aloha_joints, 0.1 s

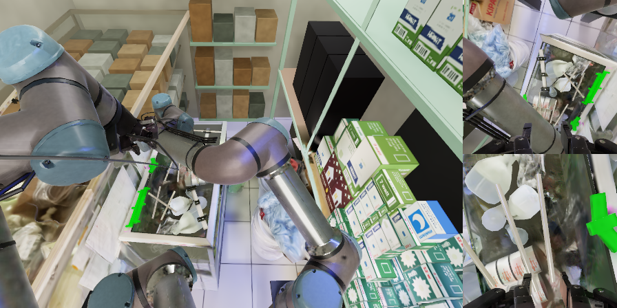R joints -44 -141 -59 -71 91 64, 648 227 48, 0 0 -100, 29 96 0, 36. L joints -61 -47 -99 -108 73 11, 279 172 483, 37 -13 -92, -24 94 -24, 36. Camera -110 -31 894, 66 -2 -75, -2 -100 1
[-1.071, -0.817, -1.735, -1.888, 1.272, 0.186, 0.42, -0.760, -2.457, -1.021, -1.235, 1.581, 1.115, 0.42]

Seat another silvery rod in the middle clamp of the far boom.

[-1.071, -0.817, -1.735, -1.888, 1.272, 0.186, 0.41, -0.725, -2.434, -1.069, -1.212, 1.580, 1.007, 0.41]
